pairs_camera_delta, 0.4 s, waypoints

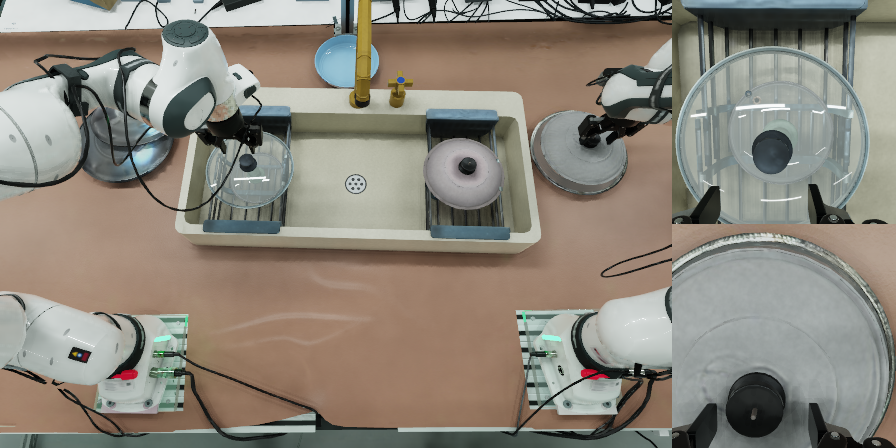R 689 -221 1056, 3 34 94, 100 1 -4, 68. L -230 -177 941, 1 32 95, 100 2 -1, 65. Camera 1035, -2 -32 -95

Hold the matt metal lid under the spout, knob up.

R: position x=-4 y=-5 z=+5 rotation rx=+1.2 ry=-0.7 rz=+1.3 grip=-1 | L: position x=+1 y=+1 z=-24 rotation rx=-0.7 ry=+0.6 rz=+0.9 grip=-1
